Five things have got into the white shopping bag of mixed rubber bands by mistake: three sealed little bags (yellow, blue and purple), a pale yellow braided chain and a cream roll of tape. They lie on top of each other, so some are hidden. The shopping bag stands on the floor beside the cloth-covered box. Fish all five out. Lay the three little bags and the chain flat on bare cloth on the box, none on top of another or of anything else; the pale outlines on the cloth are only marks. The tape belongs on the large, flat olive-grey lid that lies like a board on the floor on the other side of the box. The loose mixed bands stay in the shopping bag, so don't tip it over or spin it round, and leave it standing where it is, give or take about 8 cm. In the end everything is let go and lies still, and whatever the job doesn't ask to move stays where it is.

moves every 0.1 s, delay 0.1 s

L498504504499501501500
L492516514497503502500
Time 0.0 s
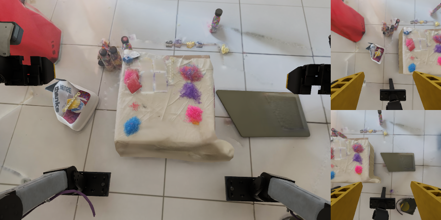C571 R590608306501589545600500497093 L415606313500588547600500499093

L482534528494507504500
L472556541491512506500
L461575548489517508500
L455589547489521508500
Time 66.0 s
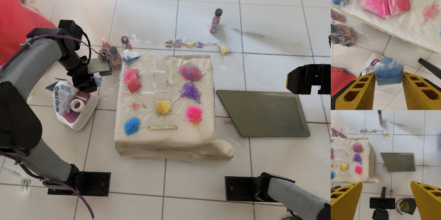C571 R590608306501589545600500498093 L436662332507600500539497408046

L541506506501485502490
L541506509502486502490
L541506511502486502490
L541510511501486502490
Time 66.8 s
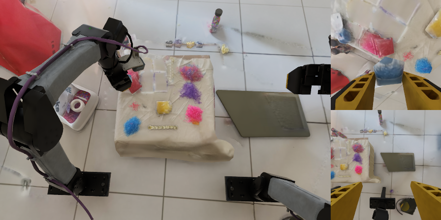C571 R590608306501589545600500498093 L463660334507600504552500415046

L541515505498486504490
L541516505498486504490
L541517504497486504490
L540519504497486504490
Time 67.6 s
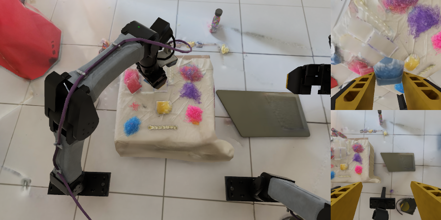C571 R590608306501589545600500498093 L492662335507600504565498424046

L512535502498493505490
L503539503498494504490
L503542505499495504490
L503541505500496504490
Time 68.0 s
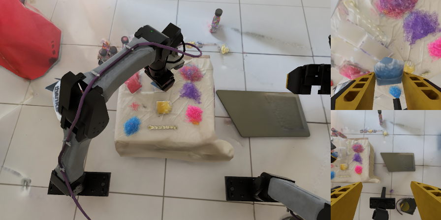C571 R590608306501589545600500498093 L495665334506600502568497427046

L502541505500497503490
L502540505500497503490
L503538505501498503490
L503537505501498503490
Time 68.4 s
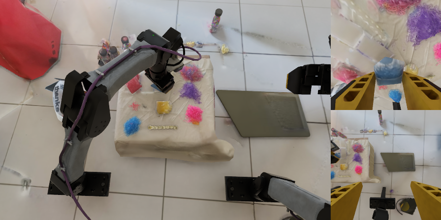C571 R590608306501589545600500498093 L496670334505600502568498427046

L502535504501498503490
L501535503500498503490
L501535503500498503490
L501536503500498503490
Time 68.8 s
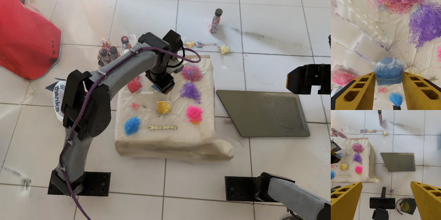C571 R590608306501589545600500498093 L496672334505600502568498427046

L501534503500498503490
L501532502500498503490
L501529502500498503490
L501528502500498503490
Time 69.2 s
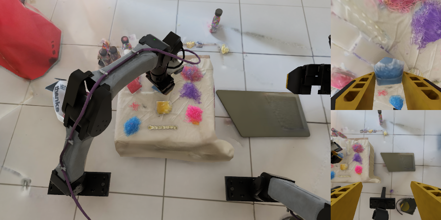C571 R590608306501589545600500498093 L496674335506600502568498427046

L500527502500498503490
L500527502500498503490
L500527501500498503490
L500527501500498503490
L500526502500498504490
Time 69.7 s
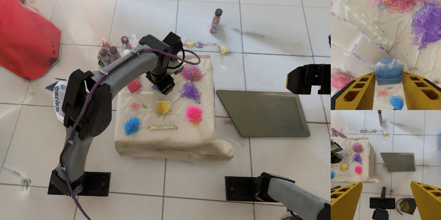C571 R590608306501589545600500498093 L496675334505600502568498427046

L501525502500498503490
L501525502500498503490
L501525503500498503490
L501525503500498503490
L501525503500498503490
L502525504501498503490
L502525504501498503490
L501522503500498503490
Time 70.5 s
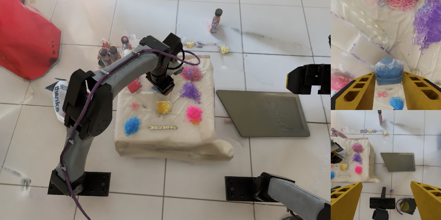C571 R590608306501589545600500498093 L495677335504600501569498428046

L501516502
L502514502
L502514502
L502514502
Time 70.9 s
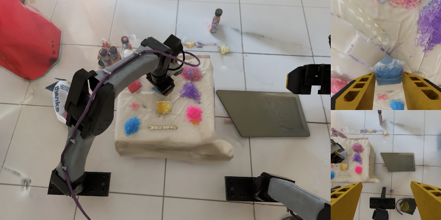C571 R590608306501589545600500498093 L496678335504600501569498428046

L502514502
L502513503
L502514502
L502512502
L502509502
L501508502
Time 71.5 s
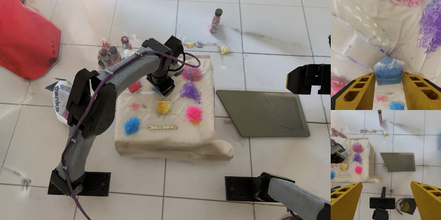C571 R590608306501589545600500498093 L496679335504600501569499428046

L501508502
L501510502
L501513502
L501513502501499501524
L500513501501499501524
L500513500500499501521
L499512499
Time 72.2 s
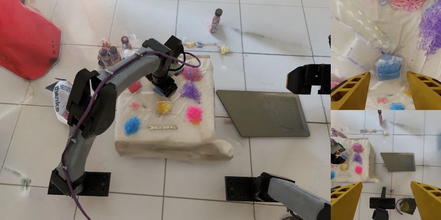C571 R590608306501589545600500498093 L496679336504600503570499428069

L499511499
L499511499
L499500499
L498489499
L498472499
L498455499
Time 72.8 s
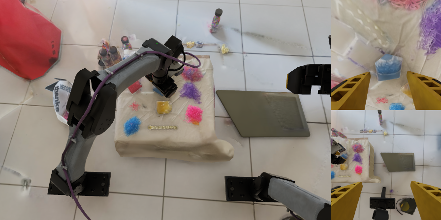C571 R590608306501589545600500498093 L496677336504600502570499428069

L484456498500498502500
L468463495500496504500
L467475493499496504500
L461479495501494505500
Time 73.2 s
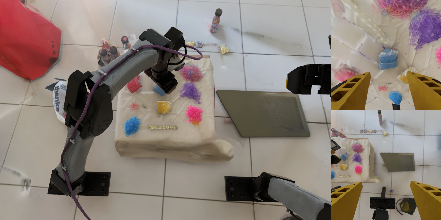C571 R590608306501589545600500498093 L494669335503600502570499429069

L456482499503491506500
L451486498503490507494
L450486501505488506494
L451487504507487506493
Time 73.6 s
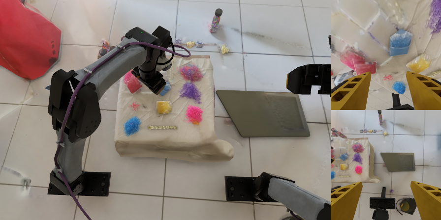C571 R590608306501589545600500498093 L479667333495600500577504436062

L452488505508487506500
L454488507508488506495
L453489506508488506500
L453489506508487506500
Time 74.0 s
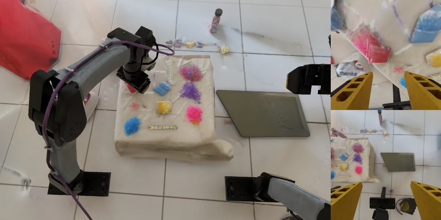C571 R590608306501589545600500498093 L467666333489599501582510444057

L452489505508487506500
L452489506509487506494
L452489505509488507494
L452489504508488507494
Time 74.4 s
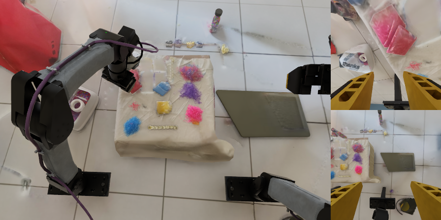C571 R590608306501589545600500498093 L453666333482598502587517454051

L452490504508488507500
L451490504508488507495
L451490503508488508500
L451490503508488508500
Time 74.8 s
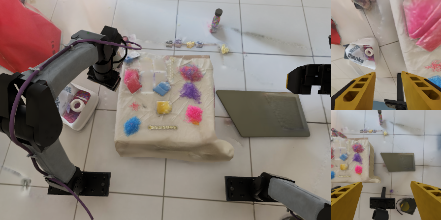C571 R590608306501589545600500498093 L439666333476597503591523465046

L451490503508488508500
L451491502507488508494
L450490502507488509494
L450491501507488509494
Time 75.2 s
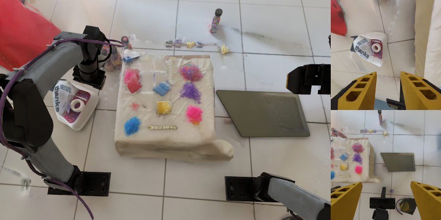C571 R590608306501589545600500498093 L423666333469595502593531478039

L450492500507488509500
L451496500507488509500
L452500501508489510500
L456508501508489510494
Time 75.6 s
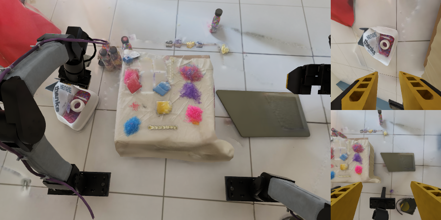C571 R590608306501589545600500498093 L410668332463593500592537490036

L459514502507489510494
L465522503507488510494
L470529504507488510500
L479527502504491508500
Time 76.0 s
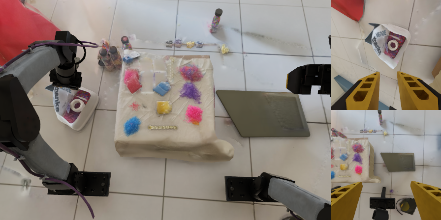C571 R590608306501589545600500498093 L402672333458591501591542500029

L485528501503491508500
L487524502504491507500
L488525501504491507500
L489524499503492507500
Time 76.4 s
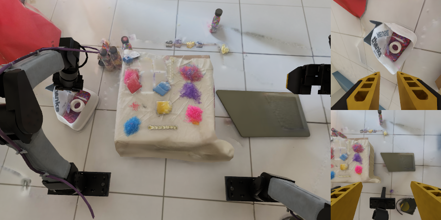C571 R590608306501589545600500498093 L400680333454589500589546506029

L490520498502493506495
L491516498502494506495
L492514498502495506500
L493514497501495505500
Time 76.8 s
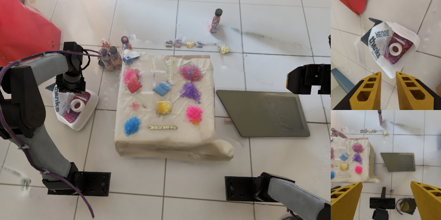C571 R590608306501589545600500498093 L399684334452588499587548511024

L493515496500495505500
L493515496500495505500
L493512496500496505500
L493508497501496505500
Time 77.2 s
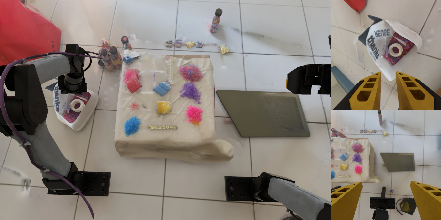C571 R590608306501589545600500498093 L399688333451587498586549514024

L493505497501497504500
L494505496500498504500
L494505495499498504500
L494505495499498504500
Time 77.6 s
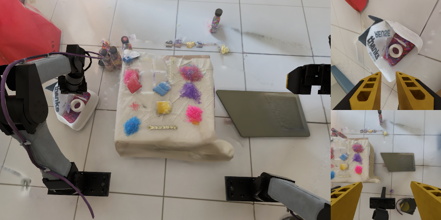C571 R590608306501589545600500498093 L398688334450587498586549516024

L494505495499498504500
L494505495499498503500
L494505495499498503500
L494505495499499503500
L494505495499499503500
L495505495499499503500
L495505495499499503500
L494505495499498503500
L494505495499498503500
L494505495499499503500
L495505495499499503500
L495505495499499503500
L494505494499498503500
L494505495499498503500
L494505495499499503500
L495505495499499503500
L495505495499499503500
L494505494499498503500
L495505494499499503500
L495505494499499503500
L489514493499498504508
L483523493498498504508
L478532492498498504505
L475537491498498504500
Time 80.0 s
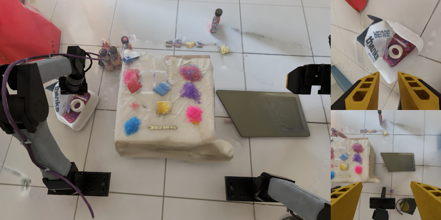C571 R590608306501589545600500498093 L397692333450587498585550516032

L472538491499498504500
L473536494500500504500
L474536496500501504500
L476534496500501504500
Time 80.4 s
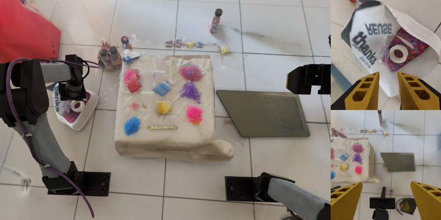C571 R590608306501589545600500498093 L391704331450587495585550517032

L481525497500501504500
L483521496500501504500
L484518496500501504500
L484519495500501504500
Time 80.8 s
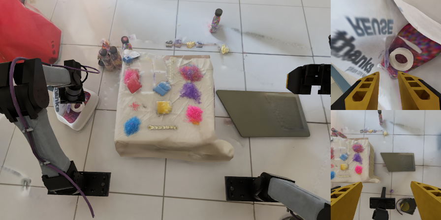C571 R590608306501589545600500498093 L388710331450586496585550517032

L486516493499500503500
L487514492498500503493
L489513493498500503493
L489513493498500503500
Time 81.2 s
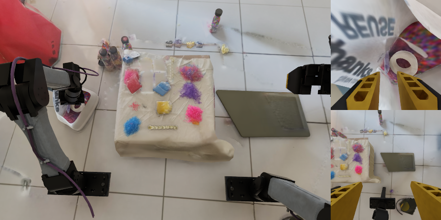C571 R590608306501589545600500498093 L385714331450586496585550517026

L489512493499500503500
L489511494499500503500
L489510494499500503500
L490510493498500503500
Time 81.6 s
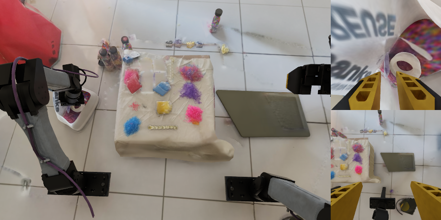C571 R590608306501589545600500498093 L384716331450586497585550517026

L491509492498500503500
L492507493498500503500
L492505494499500503500
L492505493499499503500
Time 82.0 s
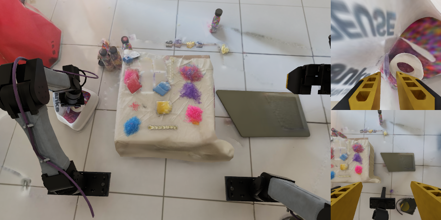C571 R590608306501589545600500498093 L384717331450586497585550516026

L493505493498499503500
L493505492498499503500
L493505492498499503500
L493505492498499503500
L493505492498499503500
L493505492498499503500
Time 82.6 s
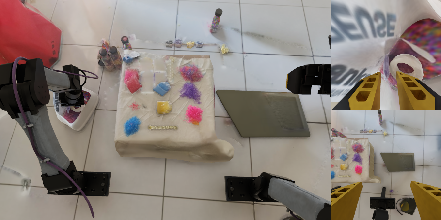C571 R590608306501589545600500498093 L384717331449586497585551517026

L494504492498500502500
L496502494
L498501497
hold
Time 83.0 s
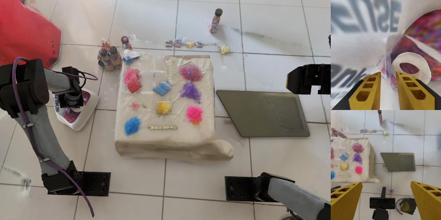C571 R590608306501589545600500498093 L382718329448585496584552516026

hold
L499500499500500501474
L499500499500500501474
L499500499500500501492
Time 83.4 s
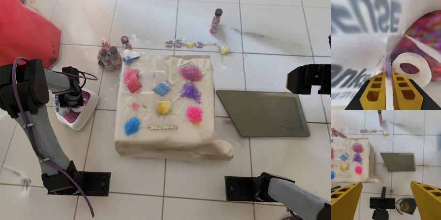C571 R590608306501589545600500498093 L382718329448585496584552516003

hold
hold
hold
hold
hold
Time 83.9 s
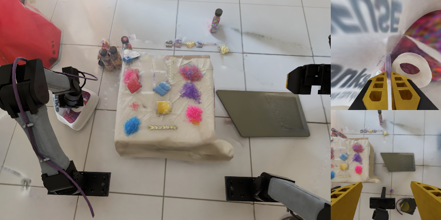C571 R590608306501589545600500498093 L382718329448585496584552517003

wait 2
L504492500
L508484501
L513472503
L516461505
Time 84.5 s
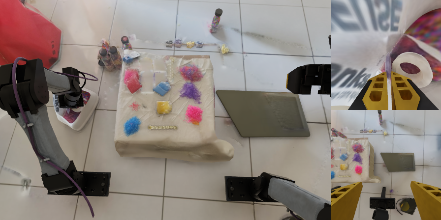C571 R590608306501589545600500498093 L382718328447585495583553516003

L526442508
L532428511
L536421511
L536420510
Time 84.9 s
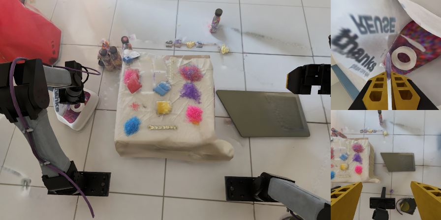C571 R590608306501589545600500498093 L391701331446584497583554514003

L530432507501497499497
L524443502500497499497
L515461497499497498497
L510472496499497499497
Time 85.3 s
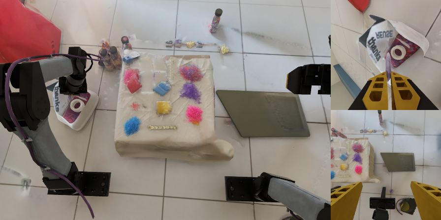C571 R590608306501589545600500498093 L397689333446584496583554514003

L507477499501497499497
L506478503503498499497
L506479506504499499497
L506479507505499499497
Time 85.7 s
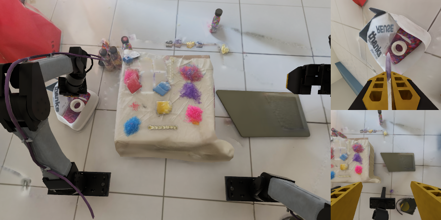C571 R590608306501589545600500498093 L397689331446584493583554514003

L506479507505499499497
L506479507505499499497
L506479507505499499497
L506479507505499499497
L506481507504499499497
L505487506503500499497
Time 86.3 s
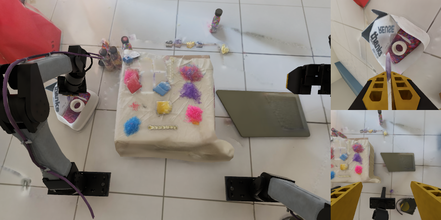C571 R590608306501589545600500498093 L398684333446584496583554517003

L503495502
L502501498
L502501498
L502501499
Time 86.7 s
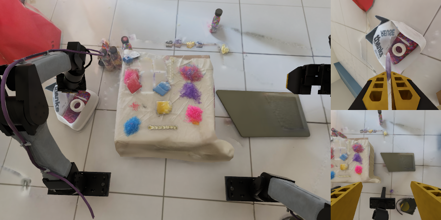C571 R590608306501589545600500498093 L398683333446584496583554517003

L502501499
L502501499
L502501499
L502501499
L502501499
L502501500
L502501499
L502501500
L502501500
L504489500501502499497
L507476500502504499497
L514455501504508499497
L520441502505511499497
L530441503504513499497
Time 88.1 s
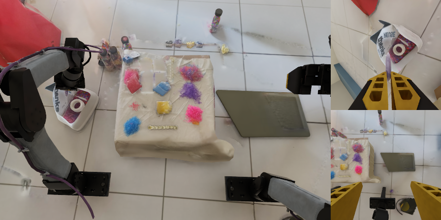C571 R590608306501589545600500498093 L401672334446584503583553516003

L537448505503514500497
L541466506501513500497
L541479505499511500497
L526490502498507501497
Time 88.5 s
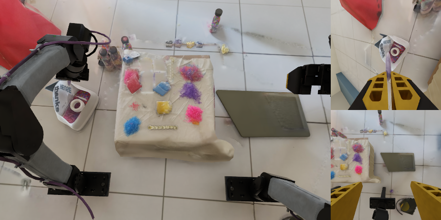C571 R590608306501589545600500498093 L415657337448584516585552507003

L525495505500505501497
L528498507501504501497
L536500511503506501497
L541503514503506501497
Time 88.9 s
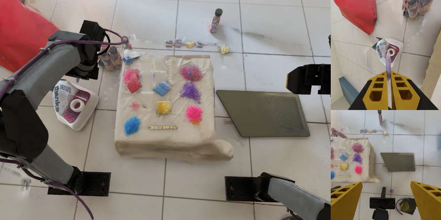C571 R590608306501589545600500498093 L427652339450583524586551501003

L540509514502506501497
L539513515501505502497
L538515514501505502497
L539515514501506503497
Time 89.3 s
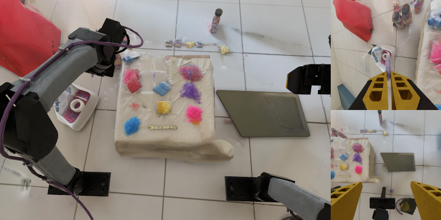C571 R590608306501589545600500498093 L441652342453582531586551496003

L539514514502506503497
L539514515502506503497
L539514515502506503497
L539514516502506503497
